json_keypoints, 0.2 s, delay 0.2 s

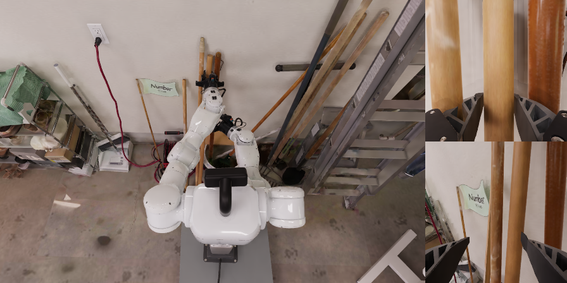R 599 39 794, 72 68 -12, 64 -72 -27, 63. L 770 50 963, 98 7 -16, 5 -99 -15, 34. Camera -193 32 2014, 46 0 -89, -2 -100 -1
{"right": {"points": [512.2, -42.4, 808.7, 572.1, 69.5, 805.5, 625.2, 9.5, 782.8]}, "left": {"points": [652.1, 41.9, 982.0, 771.5, 23.7, 958.8, 769.0, 76.9, 966.6]}}

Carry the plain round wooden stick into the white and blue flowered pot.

{"right": {"points": [512.1, -42.6, 808.7, 572.4, 68.9, 805.3, 624.8, 9.5, 782.9]}, "left": {"points": [659.1, 43.1, 979.8, 778.5, 24.9, 956.2, 775.8, 78.6, 964.0]}}
